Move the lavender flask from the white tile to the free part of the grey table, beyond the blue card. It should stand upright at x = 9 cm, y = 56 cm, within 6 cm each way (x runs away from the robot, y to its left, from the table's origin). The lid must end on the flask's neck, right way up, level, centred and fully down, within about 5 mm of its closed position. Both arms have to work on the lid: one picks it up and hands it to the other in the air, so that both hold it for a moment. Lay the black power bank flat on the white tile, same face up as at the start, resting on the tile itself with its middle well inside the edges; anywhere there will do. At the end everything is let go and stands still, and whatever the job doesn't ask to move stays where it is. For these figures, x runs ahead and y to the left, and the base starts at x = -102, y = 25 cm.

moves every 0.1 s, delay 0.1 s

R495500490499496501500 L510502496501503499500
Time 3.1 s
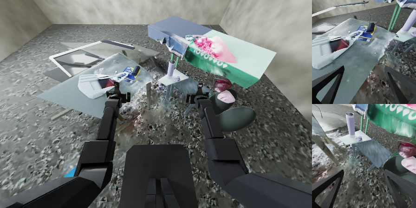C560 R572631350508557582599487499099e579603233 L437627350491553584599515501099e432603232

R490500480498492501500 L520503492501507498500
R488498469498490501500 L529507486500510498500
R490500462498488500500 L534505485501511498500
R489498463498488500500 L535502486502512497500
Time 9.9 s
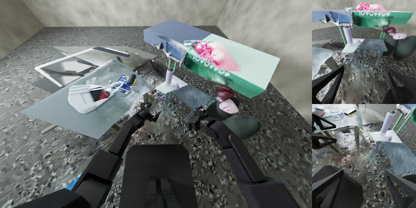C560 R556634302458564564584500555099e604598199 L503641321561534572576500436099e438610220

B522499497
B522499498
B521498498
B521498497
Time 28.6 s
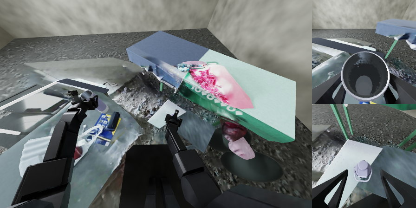C560 R544677324528563572593500464079e555612227 L400621335495533594600498506065e412597213

R495501500e506501507 L497510498
R494498505501497499500 L497509497
R502498505 L497508497
R502499504 L497508497
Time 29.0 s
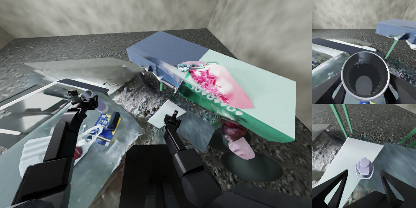C560 R542677323528565571593501463079e556612228 L400621335495532595600498505065e412597214

R501500502 L497508497
L497508498
L498507498
L497507498
L498507497
L498507497
L498507497
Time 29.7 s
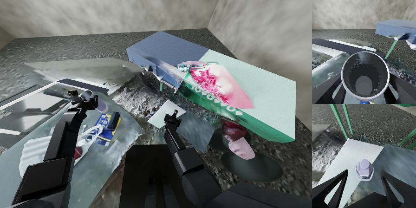C560 R542677324528564571593501463079e556612229 L400621336496532595600498505065e412597214

L498505498
L498505498
L498506497
L498505498499499500535
L498505498499499500535
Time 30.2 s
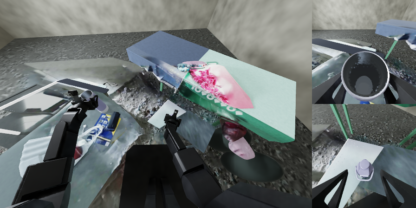C560 R543677324528564571593501463079e556612229 L400621336495532595600498505067e412597214

L499503499499499500531
L503497500500501499510
L504496501
L502496501
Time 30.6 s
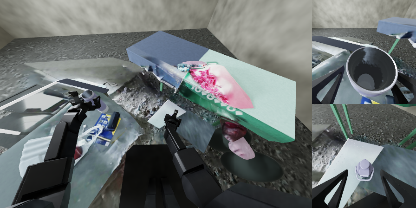C560 R543677324528564571593501463079e556612229 L399623335494534594600498507098e412597214

L501498500
R503508506500500500490 L501497493
R506516513500500500490 L502497485
R509521516499500500487 L502497472
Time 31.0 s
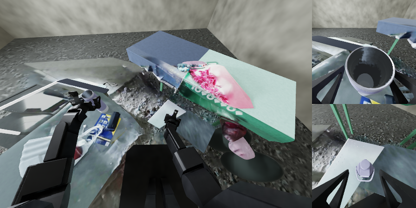C560 R543679325528564572593501463071e556612231 L399623334495534594600498506098e412596212

R511521515499501500493 L501496464
R507516505e509498520 L502496475
R505519503e508497522 L504496478500500500500
R504520508499497497500 L506495476500500500500
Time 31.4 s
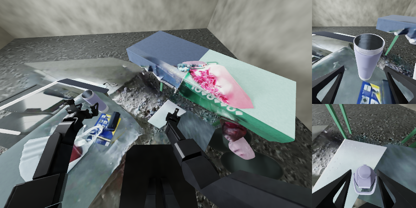C560 R546685331529564571592503461061e557611241 L399623322495536593600499506098e413594201

R501519505 L512503472494501500500
R500513500 L518515475488502500500
R497509494 L525514485487503499500
R496508494 L529516489486504499500
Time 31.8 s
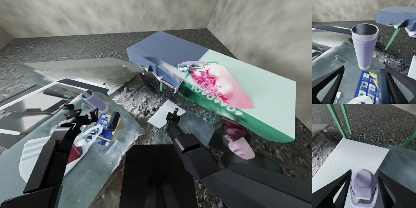C560 R548690333529563572593500463061e558610248 L402626313495547588600501505098e413592194

R495503498500500501491 L531519489485505500500
R494501499500500501491 L530522487484504500500
R494500500500500502460e503499504 L529521488484504499500
R494500500500500502460e504499505 L530520489484504499500
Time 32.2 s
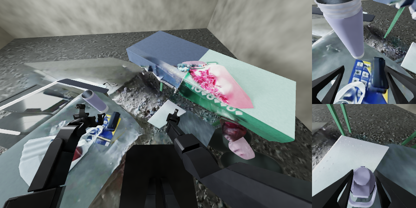C560 R548692332529565570592501462045e558610248 L411634308499567575600502500098e413592195

R497493504501497498462 L530519490485504499500
R500490502501500500465 L531516493486504499500
R499479502502500501465 L530517493485504499500
R498474499501500501465 L528516494487504499500
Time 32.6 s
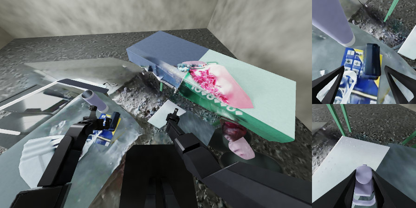C560 R547689334529565571593500462037e560610248 L420643302501583555600502495098e413593198

R497482495 L520510498492502499500
R495485496 L512506500497501498500
R496484497 L507502502
R496484497e513501494 L505501501
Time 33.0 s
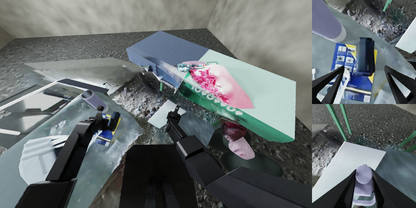C560 R548681334529565571592500462037e562611244 L425646301503588547600501492098e414595201

R497488495e513500496 L505502501
R496492495 L505501501
R495493494 L505501501
R493495493 L505501501
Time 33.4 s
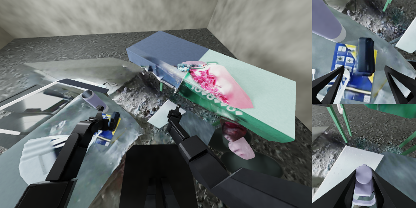C560 R548676335529564571592500462037e565611243 L425646301503588547600501492098e414595201

R495495493 L504501501
R496495493 L502501500
R496497493
R495501493e507500500
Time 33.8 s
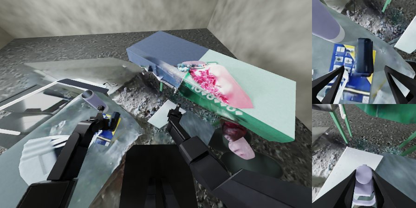C560 R548673335529564571592501462037e566611242 L426646301504588547600500492098e415595201

R495503492e506500500
R496504494
R496502496
R495502496
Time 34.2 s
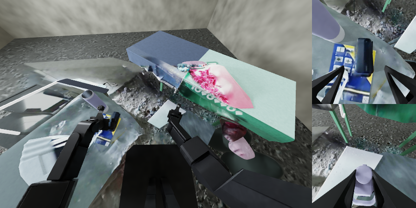C560 R548673334529564571593500462037e567611242 L426646301504588547600500492098e415595201

R496502496
R498502496
R499502496
R500503497
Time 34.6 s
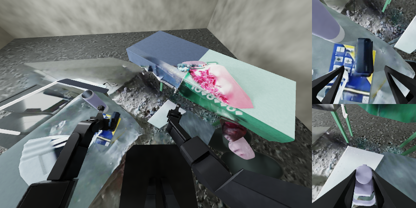C560 R547673334528564571593501463037e567611242 L426646301504588547600500492098e415595201

R499502498
hold
hold
L501503502
L501505504
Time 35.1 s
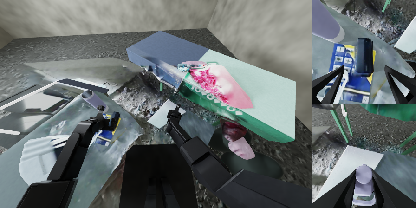C560 R547673333528564571593501462037e567611242 L426646301504588547600500492098e415595201

L501505505
L500505505
L500506505
L500506505
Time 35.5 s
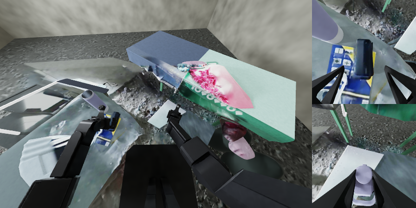C560 R547673333528564571593501462037e567611242 L426648303505588547600499492098e415596203

L500505505
L500505505
L500505505
L501506505
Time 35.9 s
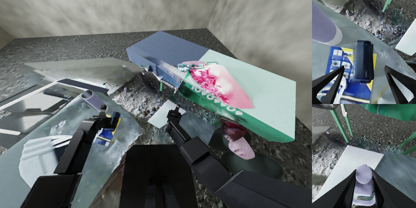C560 R547673333528564571593501462037e567611242 L427650305505588547600499492098e415597205

L500506505
L500505505
L500505505500501501500
L500506505
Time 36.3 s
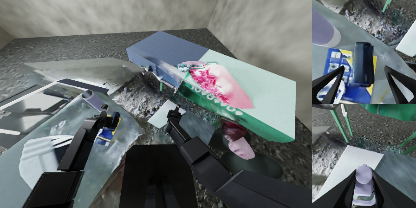C560 R547673333528564571593501462037e567611242 L427652307505588547600499492098e416598207

L500505504
L500505504
L500506505
L500506504
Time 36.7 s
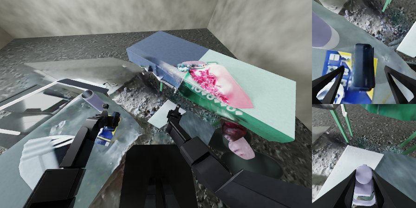C560 R547673333528564571593501462037e567611242 L427654309505588547600499491098e416598209

L499507503
L499507502
L499507501
L500506501
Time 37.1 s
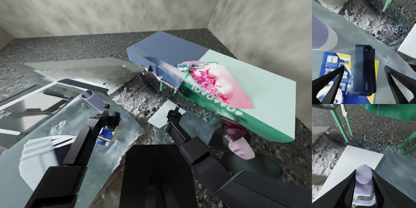C560 R547673333528564571593501462037e567611242 L427656310505588547600499491098e417599211

L500508500
L500507500
L499507500
L499507500
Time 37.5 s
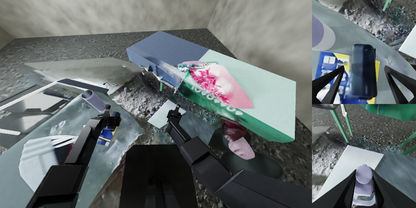C560 R547673333528564571593501462037e567611242 L428659310505588547600499491098e417599211

L499505500
L500505500
L500505501
L500507500
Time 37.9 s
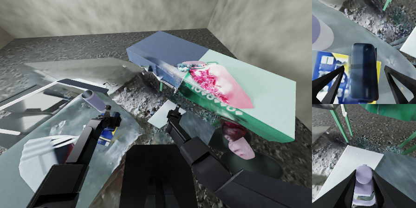C560 R547673333528564571593501462037e567611242 L427661310505588547600499491098e417599212

L499507500
L500500500
L500500500500500500500
hold
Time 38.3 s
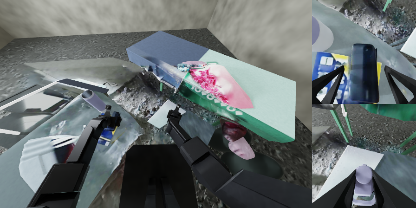C560 R547673333528564571593501462037e567611242 L427661311505588547600500491098e417600212

hold
L500499499
L499498499
L500497500500500500460
